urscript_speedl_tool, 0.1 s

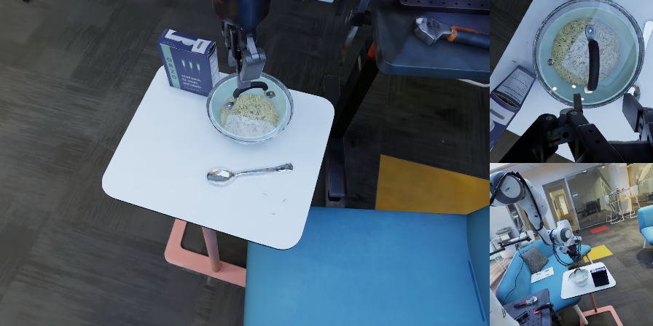R -6 394 366, -3 100 0, 31 1 -95, 43. Camera 573, 1 89 45, 100 -1 0

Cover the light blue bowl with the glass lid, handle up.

speedl(in_tool([0.000, 0.000, 0.000, 0.02, -0.05, 0.05]), a=5)
rq_move(129)
